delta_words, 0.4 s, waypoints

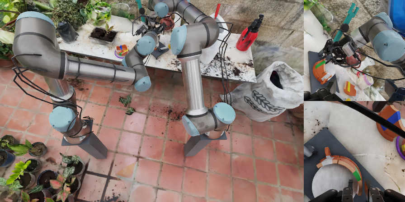R -19 861 1039, -18 97 -14, -98 -18 3, 25. L 42 652 840, 20 44 88, 69 -70 19, 87. Camera 947, 2 87 49, 100 -2 0

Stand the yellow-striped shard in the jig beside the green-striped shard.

R right 112 up 94 near 13 tipaway 7 cw 1 tipright 2 close 1 L right 0 tipaway 0 open 1
